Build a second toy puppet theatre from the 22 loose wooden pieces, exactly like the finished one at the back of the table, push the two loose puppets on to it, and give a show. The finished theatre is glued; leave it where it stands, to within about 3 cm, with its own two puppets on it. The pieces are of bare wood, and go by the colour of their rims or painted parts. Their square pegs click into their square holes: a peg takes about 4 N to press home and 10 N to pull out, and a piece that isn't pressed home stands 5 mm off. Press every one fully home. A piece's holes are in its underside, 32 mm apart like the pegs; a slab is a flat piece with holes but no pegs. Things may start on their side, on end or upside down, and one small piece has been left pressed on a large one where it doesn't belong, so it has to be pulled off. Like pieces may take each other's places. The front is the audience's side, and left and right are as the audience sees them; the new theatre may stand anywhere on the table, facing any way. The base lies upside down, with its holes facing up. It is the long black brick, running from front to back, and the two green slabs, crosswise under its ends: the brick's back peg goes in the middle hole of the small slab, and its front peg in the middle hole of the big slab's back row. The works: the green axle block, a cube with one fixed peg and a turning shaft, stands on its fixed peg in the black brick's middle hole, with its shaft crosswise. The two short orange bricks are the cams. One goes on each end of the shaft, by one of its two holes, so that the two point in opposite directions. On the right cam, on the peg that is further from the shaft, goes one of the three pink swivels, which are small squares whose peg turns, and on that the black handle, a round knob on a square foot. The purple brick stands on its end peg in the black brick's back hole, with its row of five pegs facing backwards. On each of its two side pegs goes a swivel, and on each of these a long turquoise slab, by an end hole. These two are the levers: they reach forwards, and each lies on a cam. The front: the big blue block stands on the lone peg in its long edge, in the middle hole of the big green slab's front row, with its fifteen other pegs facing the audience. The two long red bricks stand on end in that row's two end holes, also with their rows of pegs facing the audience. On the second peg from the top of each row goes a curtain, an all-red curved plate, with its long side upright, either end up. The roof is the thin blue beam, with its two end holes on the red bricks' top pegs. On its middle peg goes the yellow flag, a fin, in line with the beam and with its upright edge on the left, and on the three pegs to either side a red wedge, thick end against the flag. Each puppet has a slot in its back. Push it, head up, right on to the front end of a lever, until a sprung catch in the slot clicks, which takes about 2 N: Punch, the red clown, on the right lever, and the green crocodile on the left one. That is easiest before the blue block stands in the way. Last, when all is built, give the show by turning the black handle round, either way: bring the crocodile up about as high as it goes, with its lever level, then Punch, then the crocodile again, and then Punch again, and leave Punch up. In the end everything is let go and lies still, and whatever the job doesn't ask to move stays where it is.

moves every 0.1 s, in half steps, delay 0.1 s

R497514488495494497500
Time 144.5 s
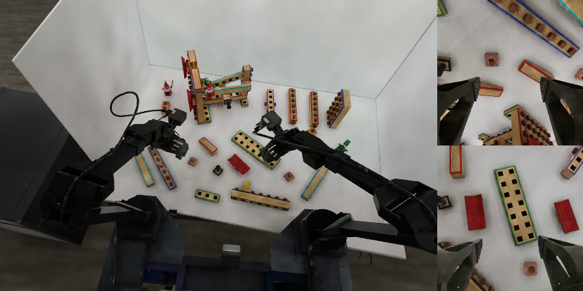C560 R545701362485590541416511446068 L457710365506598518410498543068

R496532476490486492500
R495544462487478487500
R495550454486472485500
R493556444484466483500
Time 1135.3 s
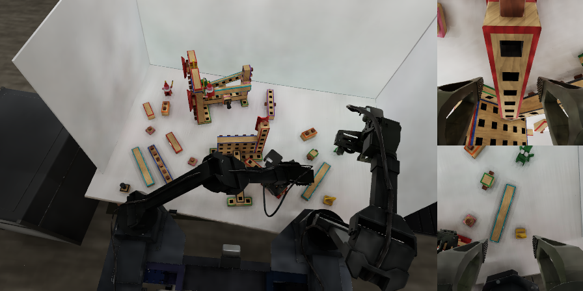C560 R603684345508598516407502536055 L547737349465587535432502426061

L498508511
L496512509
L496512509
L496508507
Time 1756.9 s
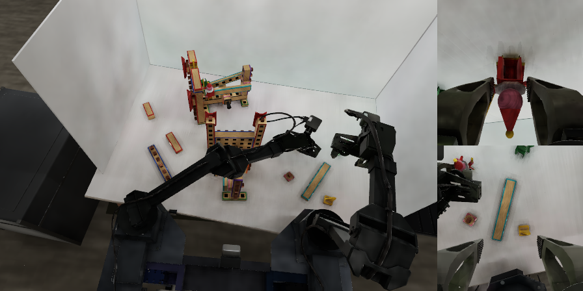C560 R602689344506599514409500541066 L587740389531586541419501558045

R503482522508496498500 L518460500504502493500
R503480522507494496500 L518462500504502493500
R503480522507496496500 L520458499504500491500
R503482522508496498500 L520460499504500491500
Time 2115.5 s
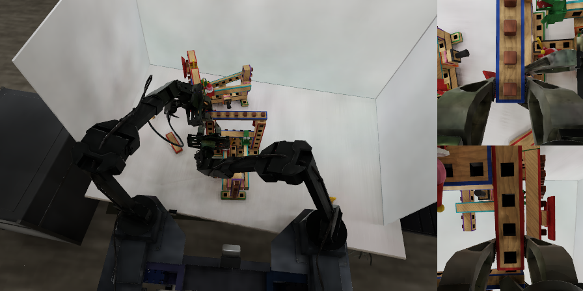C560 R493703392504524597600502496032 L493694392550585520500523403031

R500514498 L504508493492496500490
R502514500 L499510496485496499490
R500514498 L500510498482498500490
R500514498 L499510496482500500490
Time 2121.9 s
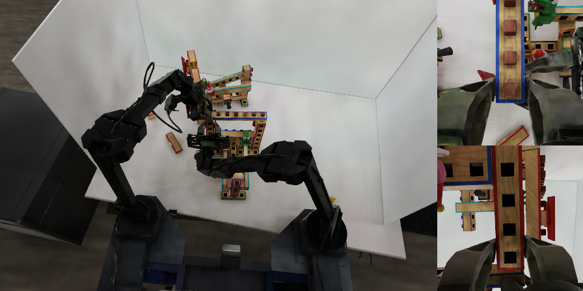C560 R492703392504524597600502496032 L493695392549587502498503400031

R502516500 L499516494499510504490
R500514498 L501518494499510504490
R500512500 L500516492501508504490
R500514498 L502514491501508504490
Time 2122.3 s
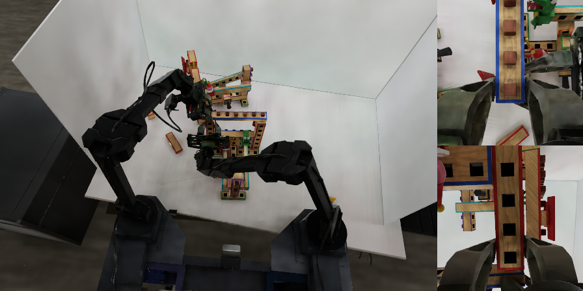C560 R492703392504524597600502496032 L493695392549587501498503400031

R502514500 L500516492501506504490
R500510500 L500516492501504504490
R500514500 L500514492501504504490
R500512500 L500514492501504504490
R502514500 L498516490
R502514500 L500514492501502504490
R500512498 L498514492
R502514500 L498514490
R500512500 L500512490499500504490
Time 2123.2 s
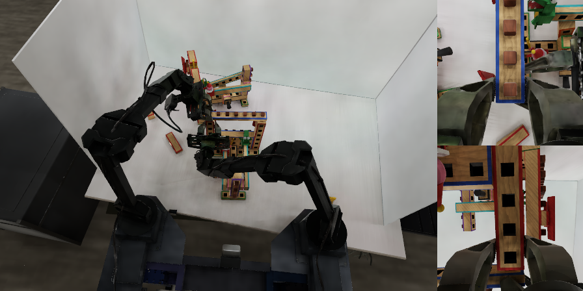C560 R492703392504524597600502496032 L493695392549587502498503400031

R502514500 L500512490
R502514500 L500512490
R500514500 L500514490499500504490
R502514500 L500512490
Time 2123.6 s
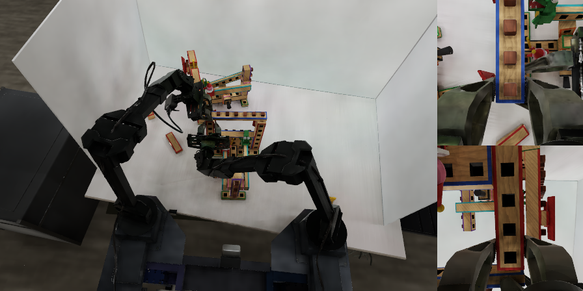C560 R492703392504524597600502496032 L493695392548588502498504400031

R500514500 L498512492499502504490
R500510500 L500512492499504504490
R501512498 L499510494499504504490
R502514500 L499512494499506504490
R502514500 L499512496499506504490
R502514500 L498518492497506505490
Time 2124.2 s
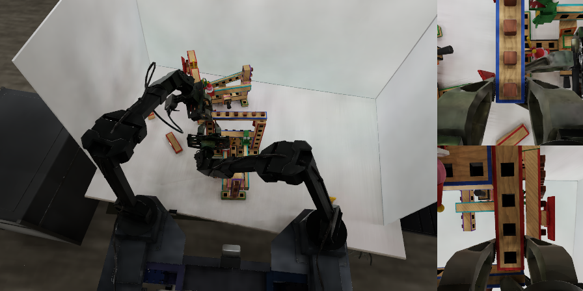C560 R492703392504524597600502496032 L493695392548588503499504400031

R502512500 L498524490497508507490
R502514500 L497528488496506507490
R502514501 L495530487496506507490
R500514500 L494534483494508508490
R502514500 L492536483494508508490
R502514500 L497524488497506505490
R500512498 L501506494500506502490
R500514498 L503498495502506501490
R502512500 L504494501504504499490
R500512500 L504496499
R500512500 L502494500
R502512500 L502498500
R502512500 L504496499
R500512498 L502496500504504501490
R502514500 L504496501
R500514500 L503494497
R502514500 L504494499
R502514500 L503496497
R502514500 L504496499
R502512500 L506496499
R502514501 L504494499
R502514500 L503496497
R502514500 L503496497
R502514500 L502494500
R500514498 L504496499
R502514500 L504494499
R500514500 L504494501
R502514500 L504494499
R502514500 L504494501
R502512500 L505494497502506500490
R502512500 L504494499
R502514500 L506494499
R502512500 L504494501504504499490
R500514500 L504496499
R500514498 L502500500500504502490
R502512501 L503504495499502504490
R500512498 L503510493497502507490
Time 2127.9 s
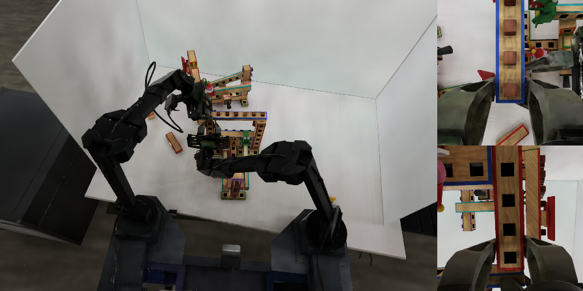C560 R492703392504524597600501496032 L493695392547588502498503400031

R500514500 L501514494497502507490
R498512499 L504514491497506505490
R502514500 L503516493499506504490
R502514500 L503514493499506504490
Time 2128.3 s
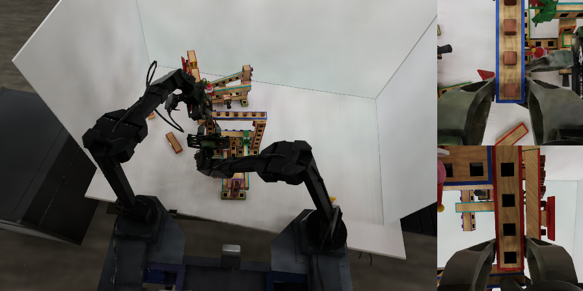C560 R492703392504524597600501496032 L493695392546589502498503400031

R502514500 L502516491499508504490
R502514500 L502516491497510505490
R502514500 L503514493499510504490
R500514498 L502516489499510504490
R500510500 L502514491499512504490
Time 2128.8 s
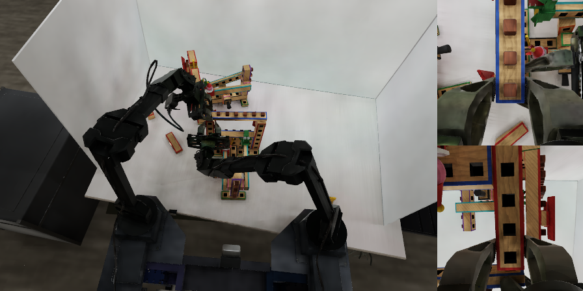C560 R492703392504524597600501496032 L493695392546589501498502400031

R502512500 L502516491499512504490
R502516500 L503516493501512504490
R500514498 L503516493501512504490
R502514500 L502514491501514504490
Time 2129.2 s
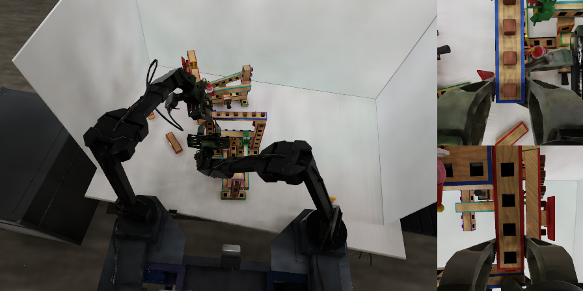C560 R492703392504524597600501496032 L493695392545589500496502400031

R502514500 L504512491501510504490
R502514500 L502516489499508504490
R502514500 L502512491501506504490
R502514500 L502514489501504504490
R502512500 L500514490
R502514500 L501512487501502506490
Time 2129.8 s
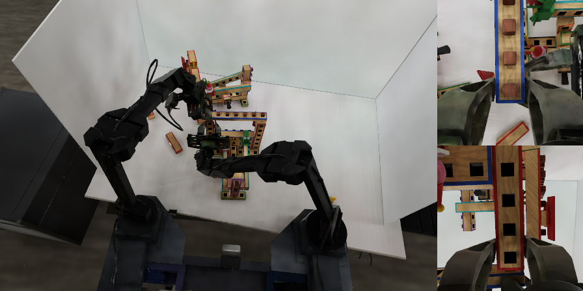C560 R492703392504524597600501496032 L493695392545589500496502400031

R502514500 L500512490
R502514500 L501510487
R500512498 L499512488499500504490
R502512501 L501512487
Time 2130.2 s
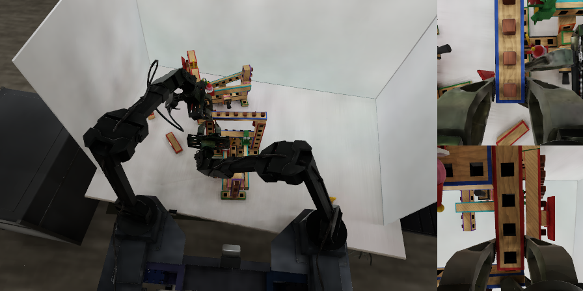C560 R492703392504524597600501496031 L493695392544590501497503400031

R502512500 L501512487497498503490
R500514498 L502510489
R502512501 L501512487499498502490
R502512500 L499514488
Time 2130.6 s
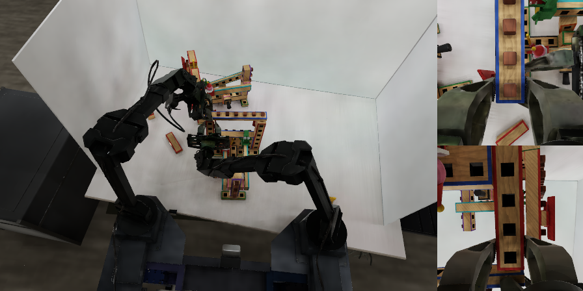C560 R492703392504524597600501496031 L493695392544590502498503400031

R502512500 L502510489
R502514500 L500510492499502504490
R502514501 L502512491497504505490
R502514500 L502510491497506505490
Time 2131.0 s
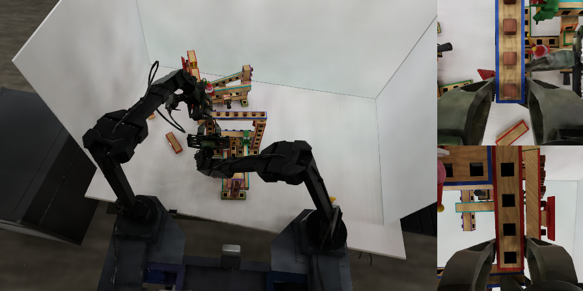C560 R492703392504524597600501496031 L493695392544590503499504400031

R500510500 L503512493497508505490
R502514500 L501514494497508505490
R502512500 L502520491497508505490
R502514500 L501520487497508505490
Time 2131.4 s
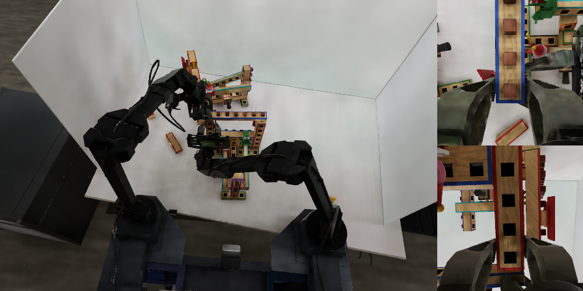C560 R492703392504524597600501496031 L493695392543590502498503400031

R502512500 L499526486495506505490
R502514500 L497528486495508505490
R502512501 L496530484496508507490
R500514500 L495534481494508508490
R504512499 L499520488497506503490
R500512498 L503506493500506500490
R500514498 L505500495502506500490
R502512500 L508490498505506497490
R502514500 L506492499504506499490
R500514498 L506492499504504499490
R500514498 L505494497504506499490
R502514500 L505494497504506499490
R502514500 L505492497504506499490
R502514500 L505492497504506499490
R502514500 L504492499504504499490
R500512500 L505494497504504499490
R500514500 L505492497504506499490
R502514500 L505492497504506499490
R502510500 L507494496504506499490
R502510500 L508492498504504499490
R502514500 L506490499504506499490
R500514500 L505494497504506499490
R502512500 L505494497504506499490
R500516500 L505492497504506499490
R502514500 L505494497504506499490
R502512500 L506492499503504497490
R500512500 L504492499504504499490
R500514500 L505494497504506499490
R500512500 L504492499504504499490
R502512500 L505494497504506499490
R502514500 L507494496504506499490
R502512501 L504494499
R502516500 L505494497
R500510500 L506488499502504500490
R502512500 L504484501501500498490
R500512500 L504478501
R502512500 L506476499
R502512500 L504470501
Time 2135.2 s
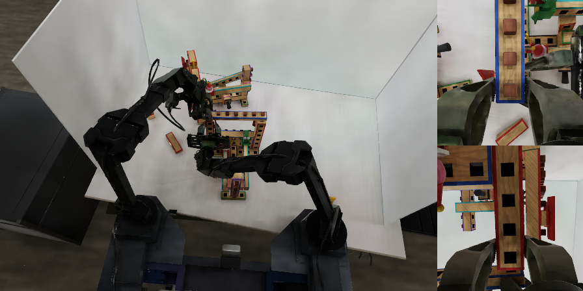C560 R492703392504524597600501496031 L493694392543590501497502400031

R502512500 L503468503
R500512498 L502474501
R502514500 L500482500
R502514500 L498488500495498497490
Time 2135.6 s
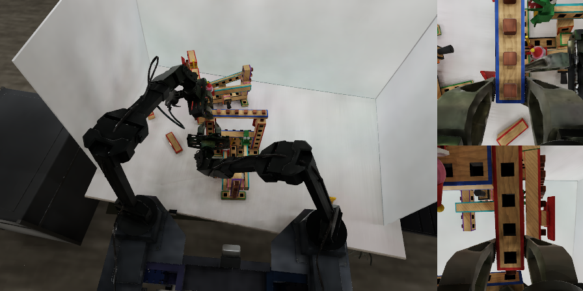C560 R492703392504524597600501496031 L493692392543590501497503400031

R500512498 L497488503488498494490
R502512500 L493494504485496495490
R502514500 L489498505482496492490
R501514498 L491496504477496491490
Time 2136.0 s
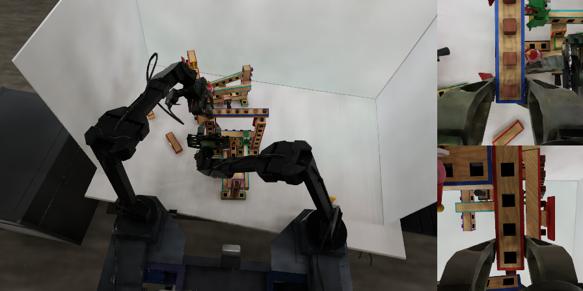C560 R492703392504524597600501496031 L494690392546589495497496400031

R500514500 L491492504477496491490
R502514500 L489492505477498491490
R502514500 L493492504484498493490
R502512500 L495496503491498496490
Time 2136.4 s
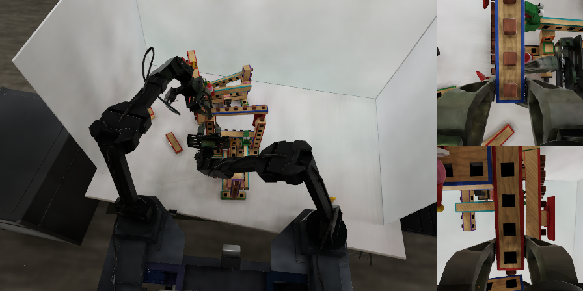C560 R492703392504524597600501496031 L493689392550585484497483401031

R502512500 L495496503
R500512498 L497496503
R500512500 L495496503
R502514500 L497498503
R500512498 L495498503
R502512500 L495500503
R502514500
R502512500 L496498501
R502512500
R500514500 L496498501
R500514498 L497500503
R502512500 L496500501
R500514498
R502514500
R502514500
R502512500 L496500501
R502514500
R502512500
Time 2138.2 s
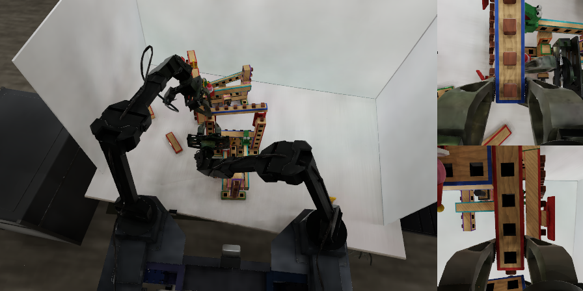C560 R492703392504524597600501496031 L492689392551584482498481402031

R500512500
R502512500
R501514498
R500514498
R500514500
R501514498 L497502497502500501490
R502512500 L497502495506500501490
R502512500 L496504493509502502490
R502514500 L498504492511504502490
R502512500 L500506492507502503490
R500512498 L502508491
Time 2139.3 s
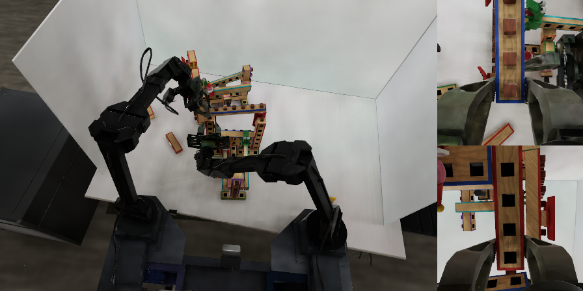C560 R492703392504524597600501496031 L491690392551585486499484401031

R500514498 L504504491
R502512500 L504506491
R502514501 L504506491
R500514498 L504506489
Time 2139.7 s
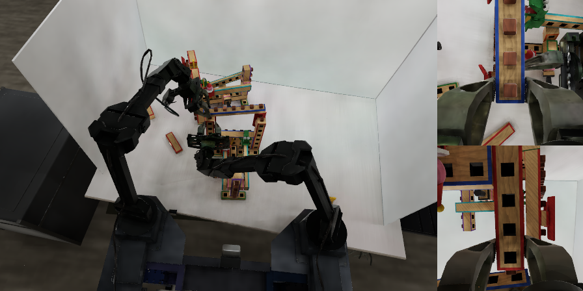C560 R492703392504524597600501496031 L491691393550585487500485401031

R502516500 L504506491
R502512500 L506508492
R501514498 L506510490500506500490
R502512500 L506512490
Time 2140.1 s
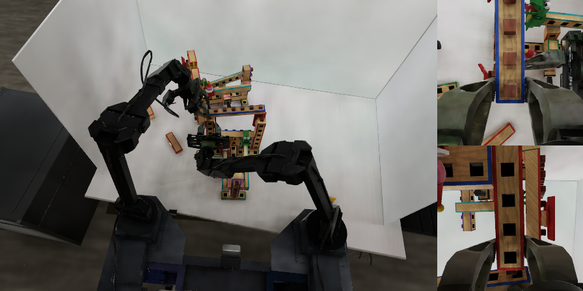C560 R492703392504524597600501496031 L491692393550586487500485401031

R500514498 L506512490
R501514498 L506516488
R501514498 L506516490
R502514500 L508514490
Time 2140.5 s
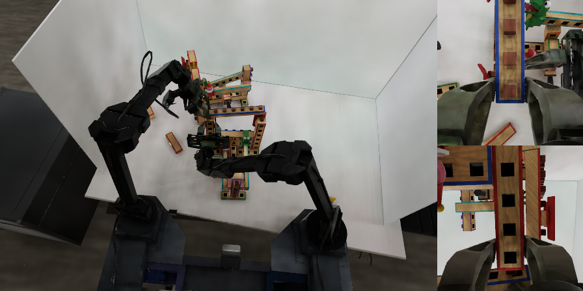C560 R492703392504524597600501496031 L491693393550585487499486401031

R502512500 L508514490
R500512498 L506518490
R502514500 L506518488
R500514498 L500500500500500500490
